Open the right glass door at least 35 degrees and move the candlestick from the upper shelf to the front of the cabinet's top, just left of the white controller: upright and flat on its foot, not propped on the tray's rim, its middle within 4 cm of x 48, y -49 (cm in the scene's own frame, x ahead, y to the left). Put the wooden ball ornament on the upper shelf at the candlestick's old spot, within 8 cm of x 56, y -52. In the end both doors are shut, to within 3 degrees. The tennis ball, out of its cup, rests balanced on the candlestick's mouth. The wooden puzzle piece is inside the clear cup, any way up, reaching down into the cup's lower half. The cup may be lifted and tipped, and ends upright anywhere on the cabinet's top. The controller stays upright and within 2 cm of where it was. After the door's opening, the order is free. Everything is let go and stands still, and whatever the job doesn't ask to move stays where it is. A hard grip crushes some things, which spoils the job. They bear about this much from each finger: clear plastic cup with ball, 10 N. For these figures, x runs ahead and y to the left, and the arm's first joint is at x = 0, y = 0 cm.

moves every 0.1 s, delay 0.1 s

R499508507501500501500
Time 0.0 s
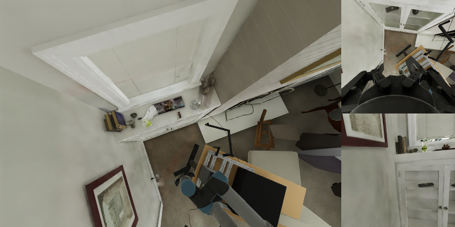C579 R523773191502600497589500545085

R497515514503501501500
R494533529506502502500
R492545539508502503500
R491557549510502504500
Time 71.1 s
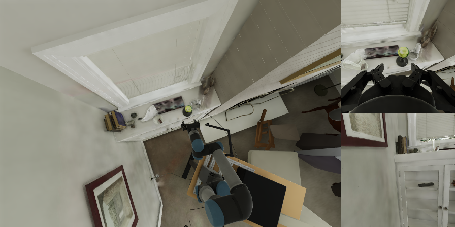C579 R538796295489571569599500516085

hold
hold
hold
hold
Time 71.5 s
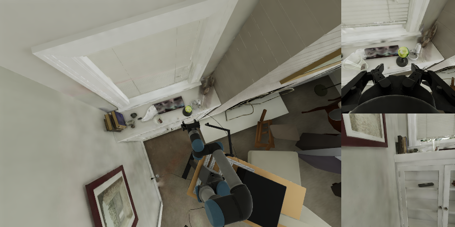C579 R538795295489571569599500516085

hold
hold
hold
hold
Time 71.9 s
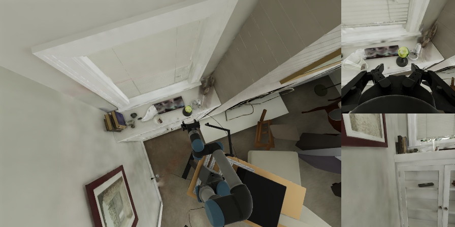C579 R538795295489571569599500516085

done
